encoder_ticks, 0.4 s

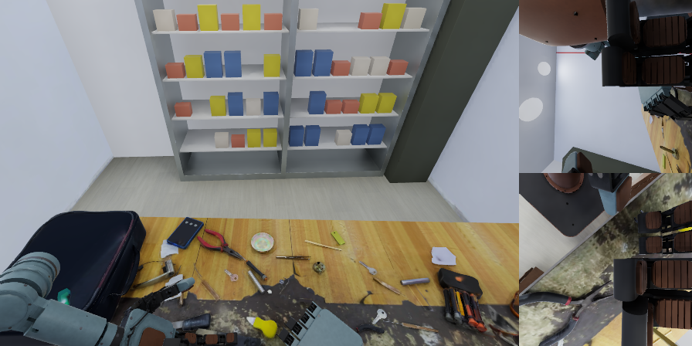R joints 126 -67 -19 119 126 66 70, 245 -97 12, 7 -19 -98, -94 -34 0, 28, tips -72 -77 105, -74 -112 111, -53 -126 111, -14 -81 61, 5 -92 52. L joints -133 -44 -25 119 -81 -57 26, 256 104 188, 22 -76 61, -39 -64 -66, 146, tips -81 47 121, -118 210 87, -92 222 82, -12 82 61, 8 92 53. Torso joints 136. Base. Camera 56 2 664, 79 0 -61, -1 -100 0
3482,1282,1828,3406,3481,2799,2843,28,-72,-77,105,-74,-112,111,-53,-126,111,-14,-81,61,5,-92,52,534,1550,1767,3399,1131,1405,2347,146,-81,47,121,-118,210,87,-92,222,82,-12,82,61,8,92,53,136,0,0,2048

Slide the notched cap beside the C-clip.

3504,1276,1847,3448,3529,2817,2800,53,-73,-73,108,-79,-122,116,-58,-137,114,-14,-81,61,5,-92,52,534,1550,1767,3399,1131,1405,2347,147,-81,47,121,-118,210,87,-92,222,82,-12,82,61,8,92,53,136,0,0,2048
